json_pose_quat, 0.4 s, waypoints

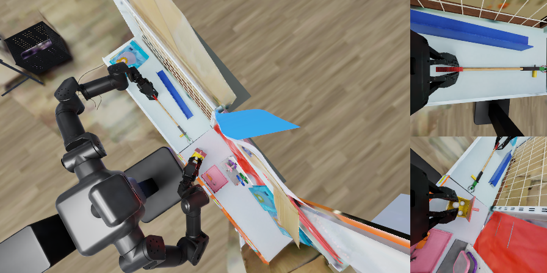R 366 -32 82, 52 39 -76, 60 -80 1, 21. L 351 486 15, 3 -28 -96, -99 -11 0, 16. Camera 418 -52 1194, 6 10 -99, 84 -55 0
{"right": {"position": [0.366, -0.032, 0.082], "rotation": [0.107, -0.890, -0.300, -0.327], "gripper": 0.021}, "left": {"position": [0.351, 0.486, 0.015], "rotation": [0.094, 0.736, -0.662, 0.105], "gripper": 0.016}}

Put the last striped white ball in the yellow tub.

{"right": {"position": [0.377, -0.027, 0.065], "rotation": [0.108, -0.890, -0.300, -0.326], "gripper": 0.000}, "left": {"position": [0.350, 0.485, 0.014], "rotation": [0.095, 0.737, -0.661, 0.104], "gripper": 0.034}}
